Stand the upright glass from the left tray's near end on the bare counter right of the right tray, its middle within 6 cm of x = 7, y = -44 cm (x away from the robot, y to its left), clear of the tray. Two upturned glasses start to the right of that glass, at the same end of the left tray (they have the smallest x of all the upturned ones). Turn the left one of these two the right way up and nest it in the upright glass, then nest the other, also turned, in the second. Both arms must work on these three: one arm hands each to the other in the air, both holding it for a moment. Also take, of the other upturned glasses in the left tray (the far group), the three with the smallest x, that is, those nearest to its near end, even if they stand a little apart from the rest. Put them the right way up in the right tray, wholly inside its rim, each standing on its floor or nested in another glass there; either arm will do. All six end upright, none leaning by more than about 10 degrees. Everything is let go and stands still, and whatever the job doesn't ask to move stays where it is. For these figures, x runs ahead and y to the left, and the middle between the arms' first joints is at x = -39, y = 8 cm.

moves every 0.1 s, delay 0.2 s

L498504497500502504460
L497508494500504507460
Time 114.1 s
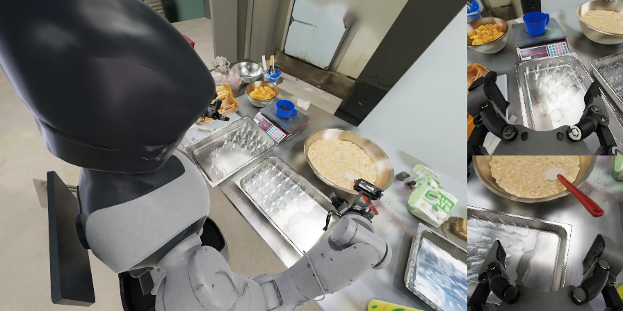C554 R614652301551557564577501437121e527654230 L489633430589528535535505407121e405666353

L493514488501508514465
L490521483502511520483
L488523482503512523494
L488524481502513524500e459474543
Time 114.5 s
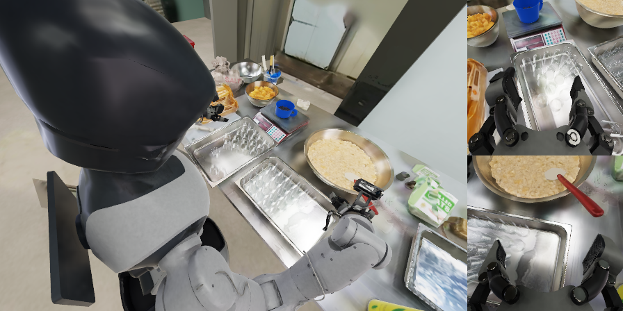C554 R614652301551557564577501437121e527654230 L488638426586542528527509404077e400664358

L488524481502513524500e457467547
L486529482502513526500
L487528481501513525500
L488524482501513523500e480455544
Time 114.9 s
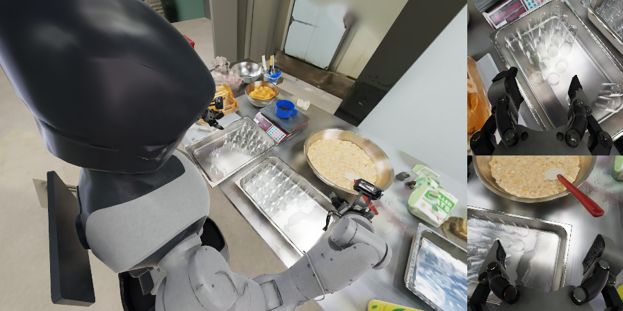C554 R614652301551557564577501437121e527654230 L485647418571569514504517401074e387654374

L487525482502513524500e482444548
L485527483503513525500
L486526483502513525500
L486524483502513525500e516442539
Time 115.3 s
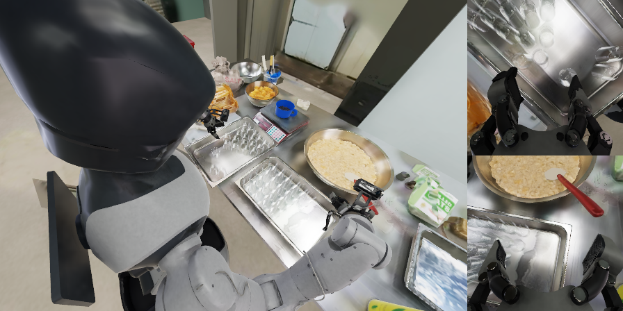C554 R614652301551557564577501437121e527654230 L482658409545589504480514403074e381636391

L485523485502513524500e525447534
L485523486502513524500
L488520489503511521500
L488517491503509519500e537462518
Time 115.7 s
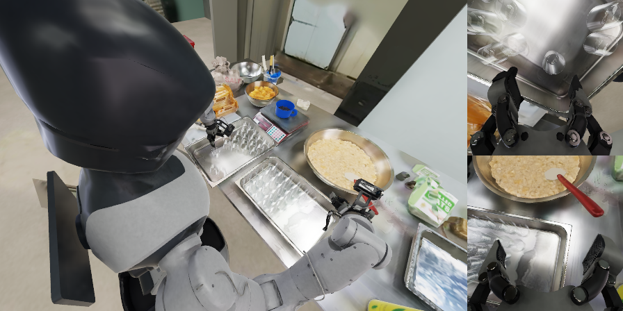C554 R614652301551557564577501437121e527654230 L478669401514599498459504409074e388617405

L491512495503507515500e531470512
L495507497502505511500e524480507
L499502500501502505500
L500500501
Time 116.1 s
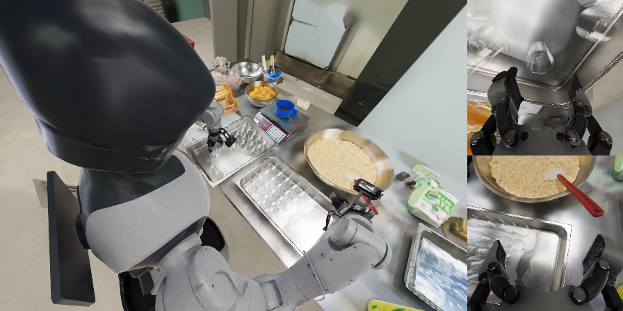C554 R614652301551557564577501437121e527654230 L475676396491600500449495414074e399606411

hold
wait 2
L503511503
L507521505
L504530504
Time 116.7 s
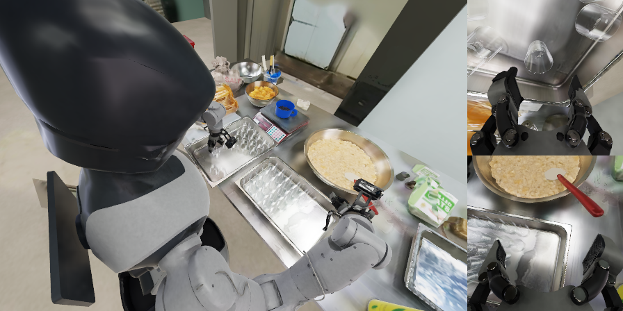C554 R614652301551557564577501437121e527654230 L475677396489599501448495415074e402604411

L500534502e508503500
L497525501e506498501
L498514502
L501505502500500499464
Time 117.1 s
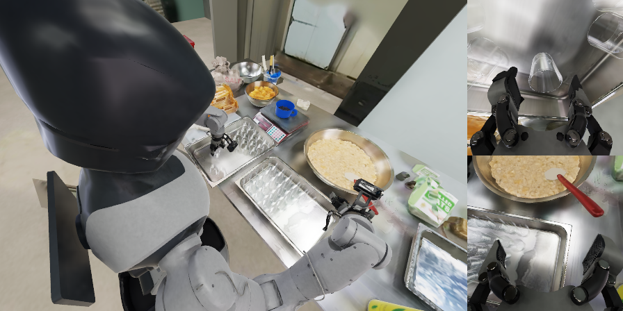C554 R614652301551557564577501437121e527654230 L476688397488599500448494415074e405606411

L500502500500501500464
L499501500500501500477
L499501500500500500484e502495501
L499501500500500500484e502495501
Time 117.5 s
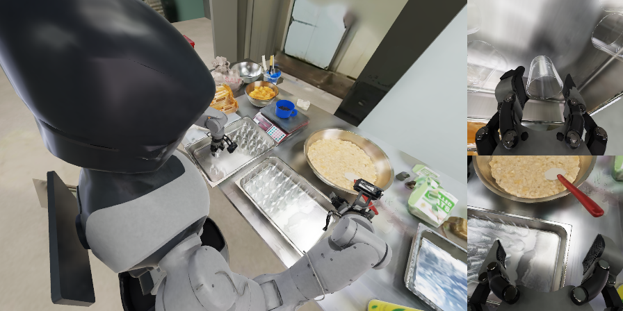C554 R614652301551557564577501437121e527654230 L476690398489599500448494415056e406606411

L499501500500500500484
hold
R495502502500499499460 L500490499
R489503504501498497460 L501480498
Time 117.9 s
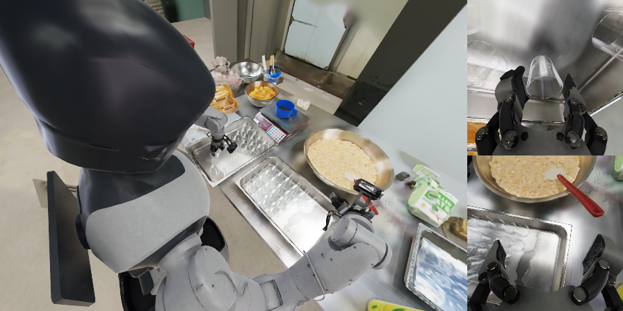C554 R614652301551557564577501437121e527655230 L476690398489599500448494415056e406605412

R477507509502497495470 L505460497
R468511513503496493489e475511477 L507445496
R459515516503494492500e467513474 L524452485499498496490
R454519515501493491500 L539465473497497493490e526482502
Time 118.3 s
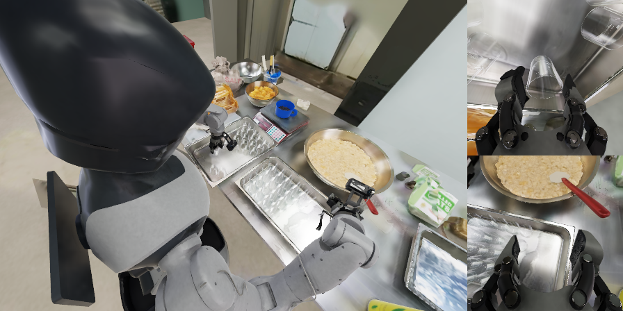C554 R609652304553552567579498439080e522658227 L476680396487599500448493415056e406602412

R452519518503493491500 L549481461495498493490e538485500
R451519519503493492500 L554489460495496493490
R451519518503494492500 L554494457494496493490
R451517519504493492500 L555494457494496492490
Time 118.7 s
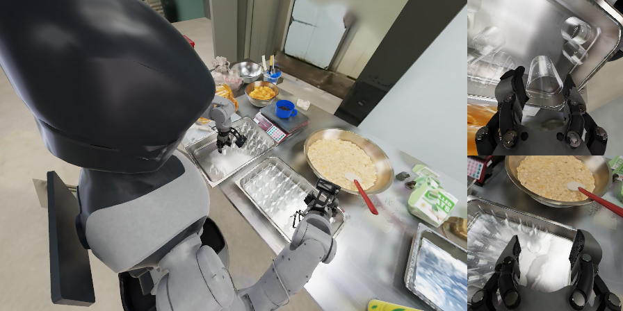C554 R593657311554541574583488446078e507663219 L492668385495600494452493413056e416597412

R450518519504493492500 L554494457494496492490
R451519518503493492500 L554494456494496492490e543497486
R450519518503493492500 L554494456495496492490e543498483
R451518518503493492500 L554494458496496493490
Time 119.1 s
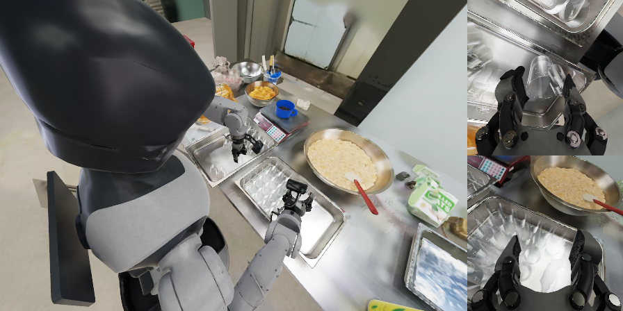C554 R576662319552528581585479452078e491665213 L514665368507599485457489410056e433599409

R454517517503494493500 L554494457494496493490
R457516516503494493500 L554494457494496492490
R466513513502495495500 L547495463495496493490
R474512509501496497500 L541495468496497494490
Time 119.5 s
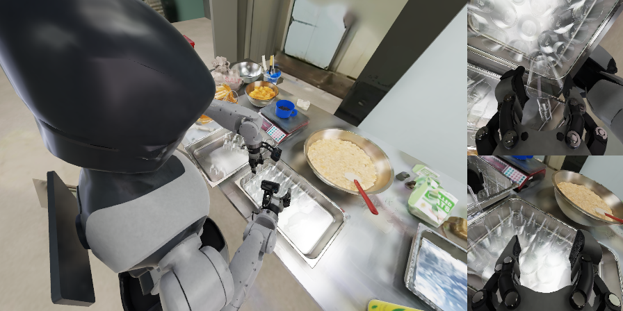C554 R558666326548516586585469458078e480663207 L535663351518596478462486409056e449600401

R482507506501498498500 L529496479498498496490
R486507504500498499500 L519497486499499497490
R492504503 L510498495
R497503501 L504498500
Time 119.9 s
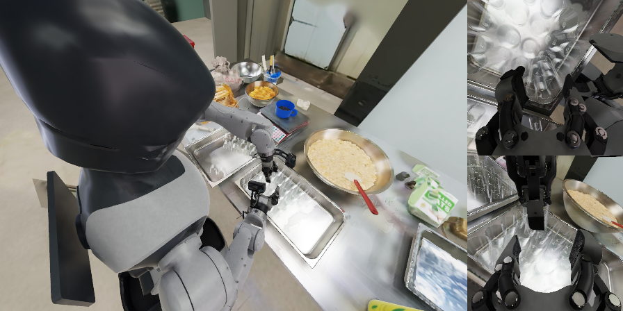C554 R549669330545512589586465462078e477661205 L549661340526593474464484408056e459603394

L502498502
L502498502
L502498502
L502498502
L502499502
hold
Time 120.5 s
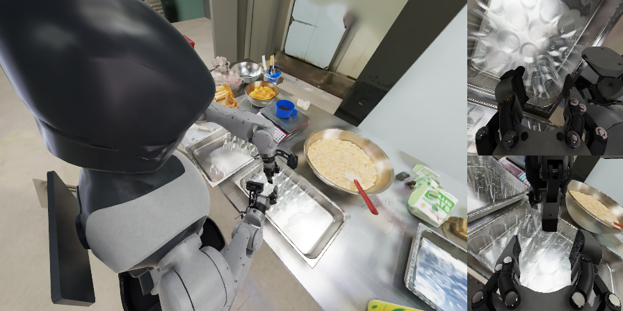C554 R548670330544512589586465462078e476661205 L551661339527593473464484408056e461603393

hold
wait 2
R504500506
R507501512
R512500520
